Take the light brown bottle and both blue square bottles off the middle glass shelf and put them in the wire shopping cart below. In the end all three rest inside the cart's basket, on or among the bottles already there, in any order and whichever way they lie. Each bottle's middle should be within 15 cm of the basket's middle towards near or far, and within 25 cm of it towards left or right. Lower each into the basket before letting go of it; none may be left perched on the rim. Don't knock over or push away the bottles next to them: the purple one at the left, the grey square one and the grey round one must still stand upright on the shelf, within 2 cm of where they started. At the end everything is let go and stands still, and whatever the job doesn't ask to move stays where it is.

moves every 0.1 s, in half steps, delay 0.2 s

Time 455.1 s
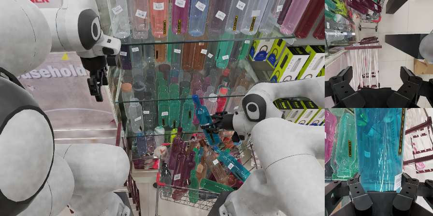C547 R549696403430557543445495417061e642580330 L444626383501600494500494400085e446536270

R572618422480474458490
R548630435481472460490e535634520
R528646454483472464490e548692512
R502666469486476470490
R481688478485482476490
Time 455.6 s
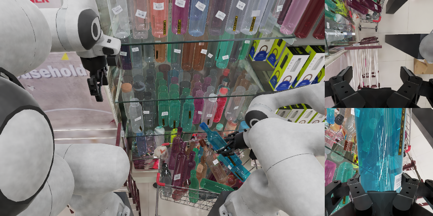C547 R568719382445580523452492412061e641583334 L444626383501600494500494400085e446536270

R469700480485484478490e489724566
R470702484485486476490e455694591
R477692493487486476490
R484676504491486477490
R485654522498488484490
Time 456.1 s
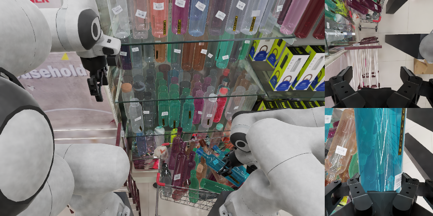C547 R571752370458591505460486410061e643614340 L444626383501600494500494400085e446536270

R484638530503492490490e429600562
R480618533505496493490e440584546
R474602532506496499490
R470580530506496501490
R466568531508496503490
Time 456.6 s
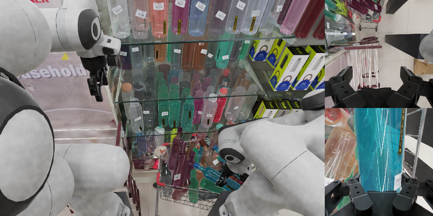C547 R573777367467595497462484409061e633630353 L444626383501600494500494400085e446536270

R465552529508496503490
R463542525509496505490e475538509
R463532523509496505490e477528511
R462524521507496505490
R460516519507494505490
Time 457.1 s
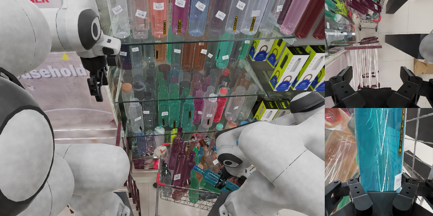C547 R574785368468595498462485409061e628635356 L444626383501600494500494400085e446536270

R459510524507494505490
R461508525507494505490
R463508525507494505490
R466508521506496503490
R474508516
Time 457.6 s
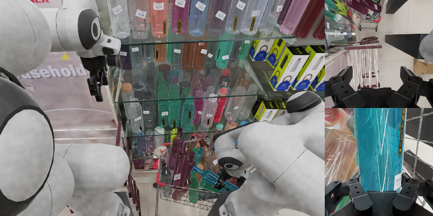C547 R572787369468595498462485409061e627635358 L444626383501600494500494400085e446536270

R483508508
R496508501
R504506499
R506502497
R506500497
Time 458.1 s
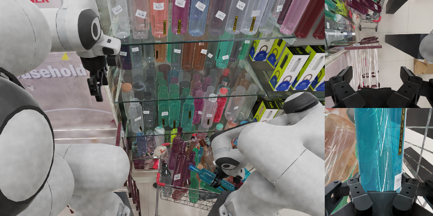C547 R568788371466594499464486408061e625637359 L444626383501600494500494400085e446536270

R503500496
R501498496
hold
hold
hold
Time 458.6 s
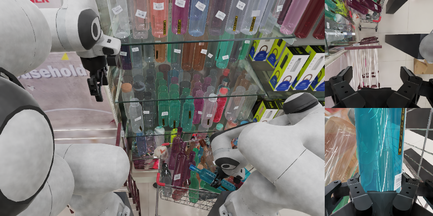C547 R569788371467594500464487408061e625637358 L444626383501600494500494400085e446536270

hold
hold
hold
hold
R498498500500498502524
R498498500500498502524
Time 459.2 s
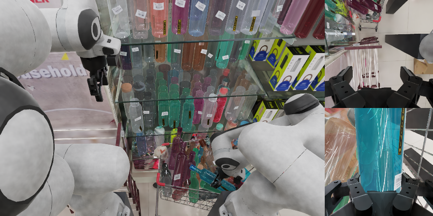C547 R569788371467594500463487408061e626638358 L444626383501600494500494400085e446536270

R498498498500498502524
R498498498500500502516
hold
hold
hold
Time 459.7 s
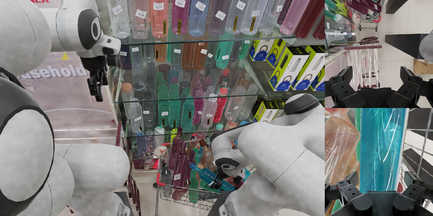C547 R569788371467594500464487407085e626638358 L444626383501600494500494400085e446536270

hold
hold
hold
hold
hold
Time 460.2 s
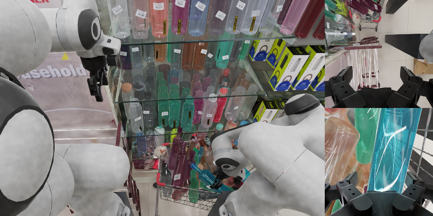C547 R569788371467594500464487408085e626638357 L444626383501600494500494400085e446536270

R506478503
R514456502
R527416503
R536380501e534376510
R536346499e534346512
R529324494
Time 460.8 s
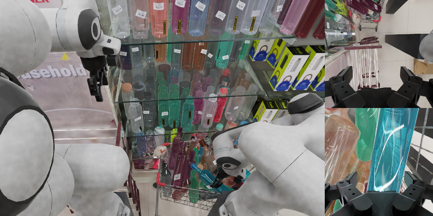C547 R569784371465594501463487408085e628634356 L444626383501600494500494400085e446536270

R517312492496498497500
R512310486493500495500
R510330483493500495500
R512352482493502495500
R510400483494502497500
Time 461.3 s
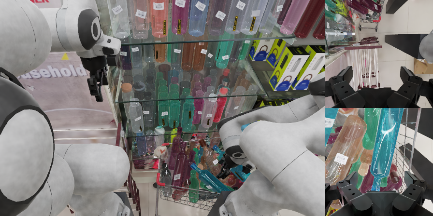C547 R572756373465594502465489407085e633610356 L444626383501600494500494400085e446536270

R510440485494504497500
R508472487494504497500
R505488491494506499500
R503494494494506499500
R503494496496506499500
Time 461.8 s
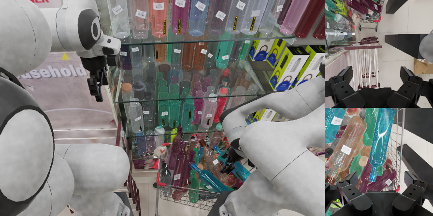C547 R573742372466594501466489406085e631592356 L444626383501600494500494400085e446536270

R506494499496504499500
R506494503
R504494503
R503496506
hold
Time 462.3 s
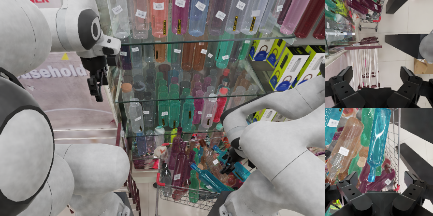C547 R573741371465594500464486408085e631591356 L444626383501600494500494400085e446536270

hold
R498502498
R499504496
R503504496
R504504497
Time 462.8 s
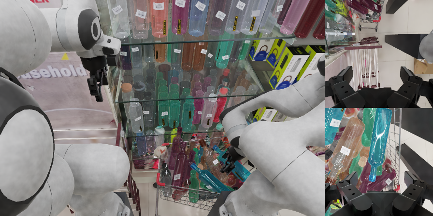C547 R573740372466594499464487408085e630590357 L444626383501600494500494400085e446536270

R504502497
hold
hold
hold
hold
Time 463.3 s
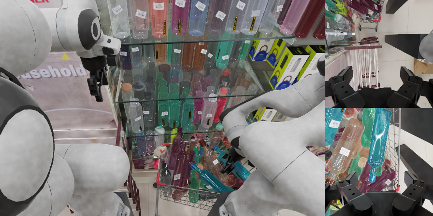C547 R573741371466594499464486408085e629590357 L444626383501600494500494400085e446536270

hold
hold
hold
hold
hold
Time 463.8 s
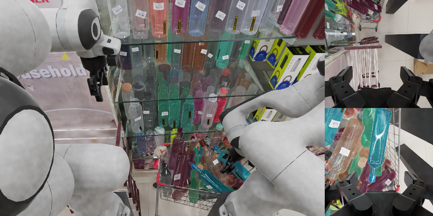C547 R573741371466594499464486408085e629590357 L444626383501600494500494400085e446536270

hold
hold
hold
hold
hold
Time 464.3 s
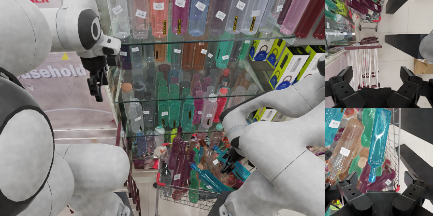C547 R573741371466594499464486408085e629590357 L444626383501600494500494400085e446536270

done
